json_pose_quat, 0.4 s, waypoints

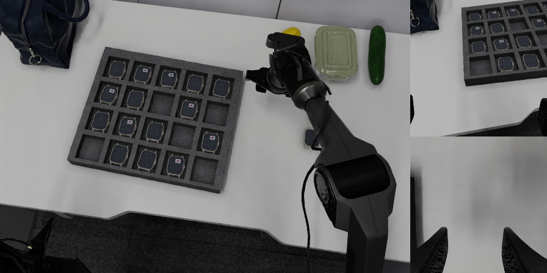R 481 -144 86, 27 -1 -96, -7 -100 -1, 40. L 95 290 241, 82 -9 -57, -18 -98 -10, 100. Camera 16 -40 936, 35 5 -93, 13 -99 0
{"right": {"position": [0.481, -0.144, 0.086], "rotation": [0.000, 0.990, -0.037, 0.138], "gripper": 0.040}, "left": {"position": [0.095, 0.290, 0.241], "rotation": [0.003, -0.880, 0.105, -0.463], "gripper": 0.100}}

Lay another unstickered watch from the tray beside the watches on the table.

{"right": {"position": [0.493, -0.027, 0.075], "rotation": [0.012, 0.985, -0.035, 0.168]}}
